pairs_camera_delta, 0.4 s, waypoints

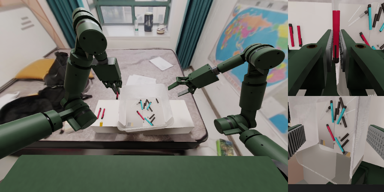R 172 -24 575, -64 39 66, 77 38 52, 83. L -152 -26 556, 1 49 87, 100 -2 0, 9. Base. Head 0 50. Camera 756, 0 -65 -76

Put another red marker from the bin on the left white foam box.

R: position x=+0 y=+0 z=+0 grip=+2 | L: position x=-79 y=+84 z=+104 rotation rx=-7.7 ry=-0.2 rz=-0.9 grip=-5 | base forward=+0 left=+0 turn_left=+0.0 | head pan=+0.0 tilt=-0.1
